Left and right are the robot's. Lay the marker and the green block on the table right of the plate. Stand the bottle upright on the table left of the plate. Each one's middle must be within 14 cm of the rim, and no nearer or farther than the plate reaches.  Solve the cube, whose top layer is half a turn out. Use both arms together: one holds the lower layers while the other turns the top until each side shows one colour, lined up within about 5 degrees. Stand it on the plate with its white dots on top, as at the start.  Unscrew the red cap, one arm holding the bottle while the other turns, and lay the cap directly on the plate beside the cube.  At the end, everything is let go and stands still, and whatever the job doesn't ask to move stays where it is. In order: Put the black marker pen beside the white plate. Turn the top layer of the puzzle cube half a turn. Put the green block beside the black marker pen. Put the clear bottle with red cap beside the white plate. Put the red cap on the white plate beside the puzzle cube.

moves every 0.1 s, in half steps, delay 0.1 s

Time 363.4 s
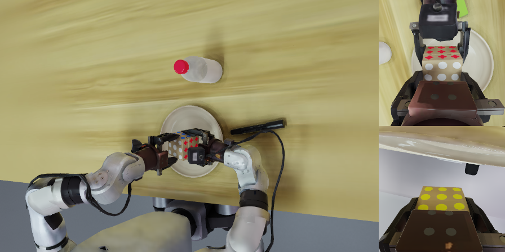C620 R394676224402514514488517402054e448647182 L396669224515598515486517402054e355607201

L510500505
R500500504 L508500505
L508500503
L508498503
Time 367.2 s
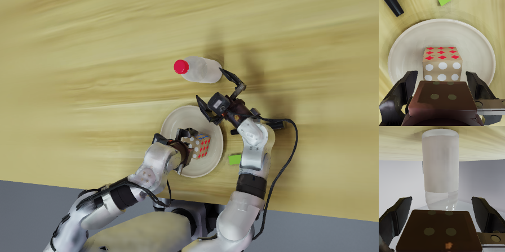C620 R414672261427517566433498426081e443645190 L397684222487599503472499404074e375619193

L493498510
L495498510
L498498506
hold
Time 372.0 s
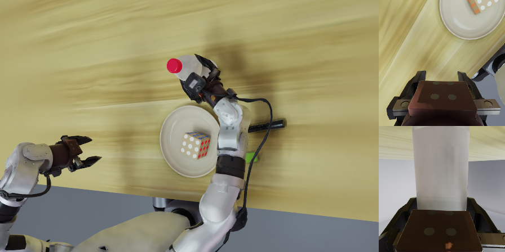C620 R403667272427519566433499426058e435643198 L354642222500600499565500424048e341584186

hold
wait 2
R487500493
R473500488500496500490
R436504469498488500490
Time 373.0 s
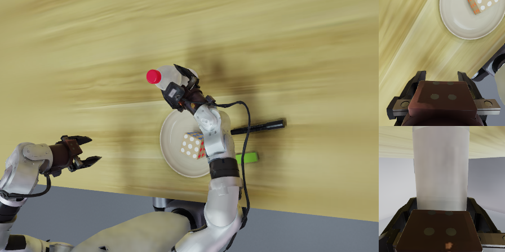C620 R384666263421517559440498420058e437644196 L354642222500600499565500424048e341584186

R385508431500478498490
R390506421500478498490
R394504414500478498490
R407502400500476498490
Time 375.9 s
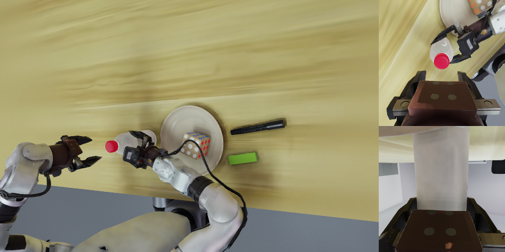C620 R350674222407518533466499406058e435653191 L353642222499600500565500424048e341585187

L502546496
L504562496
L508564495
L508556497
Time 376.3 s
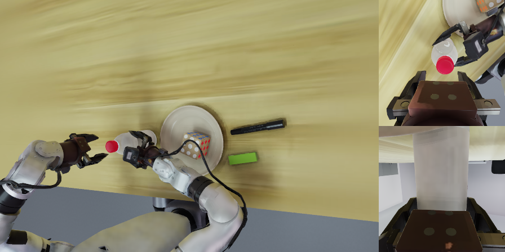C620 R350674222407518533466499406058e435653191 L352652222498600500565501424048e339588189

L508536497
L506522496
L504510496500500500463
L504504496500500500463
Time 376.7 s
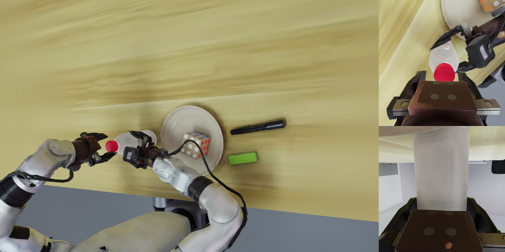C620 R350674222407518533466499406058e435653191 L353657222499600500565500424034e339590191

L502502498500500500477
L500502500500500500482
L500502500500500500482
L500502500502502500482
L500502500502476500490
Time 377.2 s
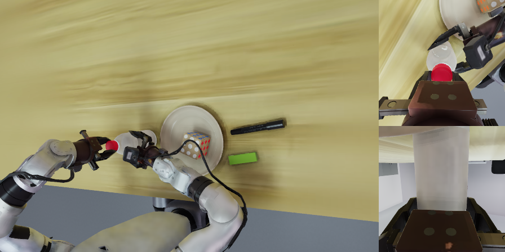C620 R350674222407518533466499406058e435653191 L354657222500600499565500424029e339590191

L500500500500452500490
L500500500500418500490
L500500500500398500490e514498499
L500498500500384498490e502496496
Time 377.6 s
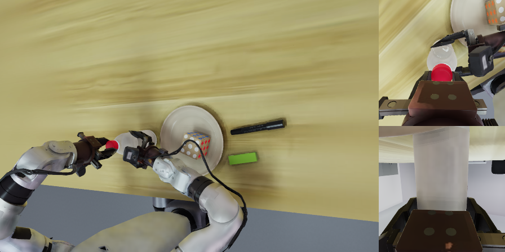C620 R350674222407518533466499406058e435653191 L354657221498600501589502455029e340589191

L500498500498380496490
L502498498498380496490
L500498500498380496490
L500498500500380498490
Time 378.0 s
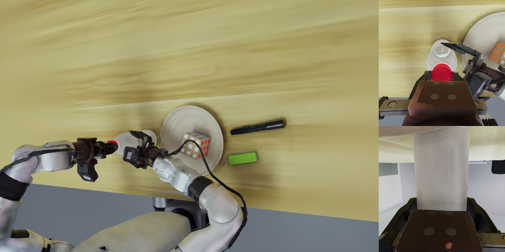C620 R350674222407518533466499406058e435653191 L354657221499600500599501514029e338588190

L500498500500380498490
L500500500500378498490
L500502500500378498490
L498506500500394498490e496500498
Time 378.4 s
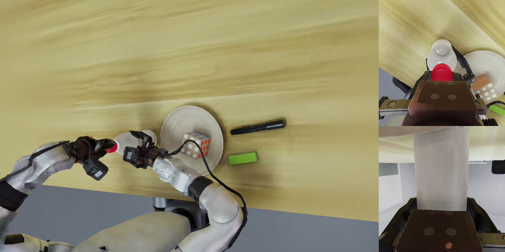C620 R350674222407518533466499406058e435653191 L354656220499600500560501580030e337585187

L498506502500410498490e490506505
L500502500500448498490
L500498502500476502490
L500482500500494500490
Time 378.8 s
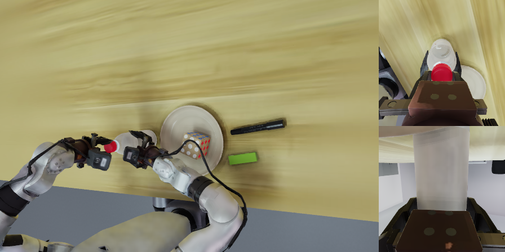C620 R350674222407518533466499406058e435653191 L354656220499600500526500597030e336585186

L500464502e477502492
L500460502e473502492
L504464504
L508476507
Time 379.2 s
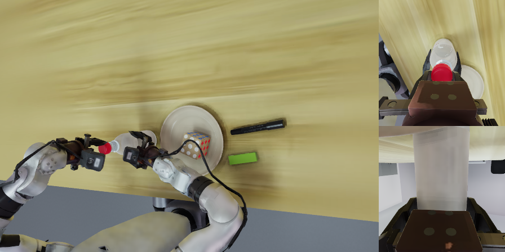C620 R350674222407518532467499406058e435653191 L354651220499600498524502597030e333585185

L505486508
L505492508
L505494508
L506494506
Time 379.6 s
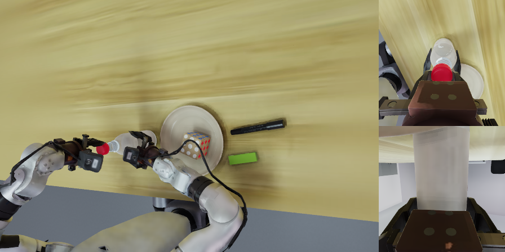C620 R350674222407518532467499406058e435653191 L354649220499600498524502597030e333585185

L506494506
L504494504
L502496504
hold
hold
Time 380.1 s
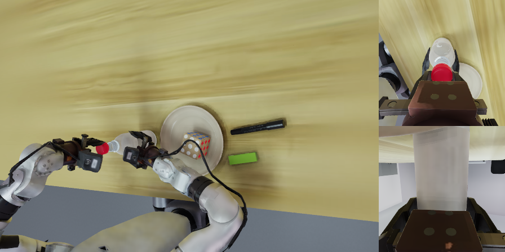C620 R350674222407518532467499406058e435653191 L354649220499600499524501597030e333585184

hold
hold
R500500500500500500525
R500500500500500500525
R498500500500498500519
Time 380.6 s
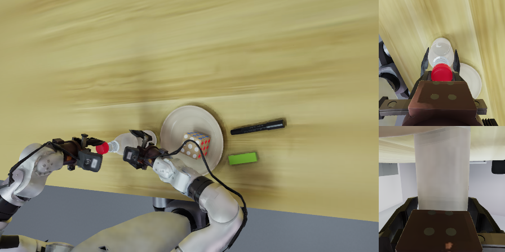C620 R350674222407518533466499406071e435653191 L354649221500600500524501597030e333585184

hold
hold
hold
hold
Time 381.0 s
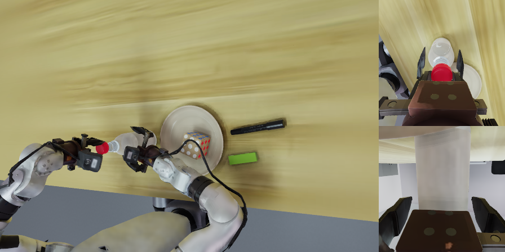C620 R350674222407518533467499406081e435653191 L354649221500600500524501597030e333585184

R515492493
R531486488
R570474477
R595464467
R619462471498500502500 L516502501500496500490e499510512
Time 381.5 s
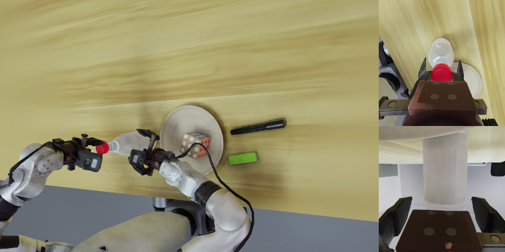C620 R359673220408520533466500406081e442649188 L354649221500600500524501597030e333585185

R626466478498500502500 L534502505500494500490e513510517
R631472486498500502500 L569504509500486500490
R635476492498502500500 L601502512500480500490
R641482499498504498500 L612520511498472498490
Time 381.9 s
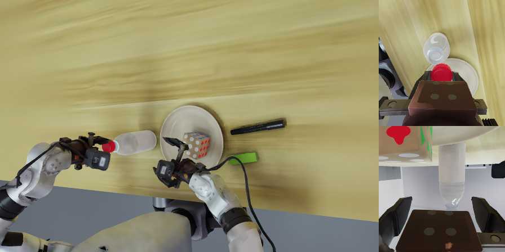C620 R387669217409523534465499406081e455634176 L364650222497600500521500598030e340588189

R646484503498506498500 L605534514500468494490
R644488505498506498500 L571570510498466494490
R642490507500506496500 L546596508500468494490
R614494507500506496500 L520618504500474496490
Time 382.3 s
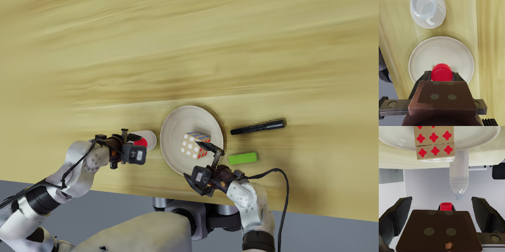C620 R410666216409525533465497406081e457626170 L379662224499600500504500600030e353596195

R588496505500508494500 L512628503500480498490e509590545
R552496504500506496500 L504626502500488500490e503594538
R530500502498506496500 L502618504502494500490
R516502503 L501586510506500500490
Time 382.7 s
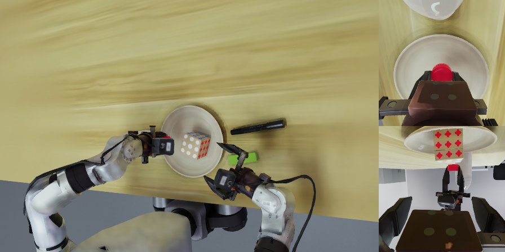C620 R419665217410525535463498407081e457625169 L381685223499600497495503600030e355611202

R512502501 L497564510
R512502501 L497536508
R514502501 L498520504
R510504501 L498508502502500502517
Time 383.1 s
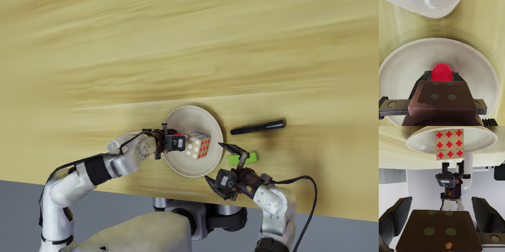C620 R420665217410526536463498407081e457625169 L381693224500600500495500600030e356618203

R508504501 L498504498500500502517
R504502500 L496502498500500502513
L496502496
L496502496
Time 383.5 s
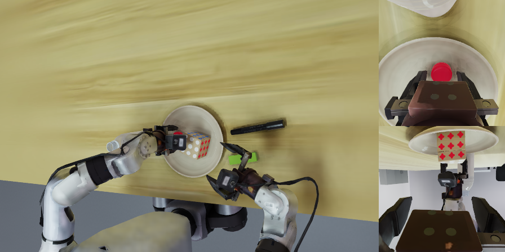C620 R421666217411527537462498408081e457625168 L381694224500600501495499600045e357619203

L496502496
L498502496
L498484498
L500464498
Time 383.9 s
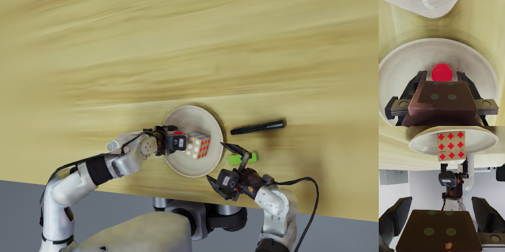C620 R421666217411527537461498408081e457625168 L380693224499600501496499600045e356617203

L502426498
L504398494
L505408492
L507434489
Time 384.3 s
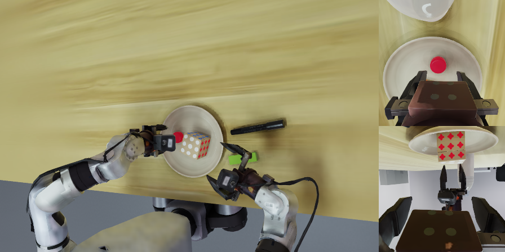C620 R421666217411527537461498408081e457625168 L380680225498600502495498600045e355609201

L505470490
L504486494
L504496496
L504496498
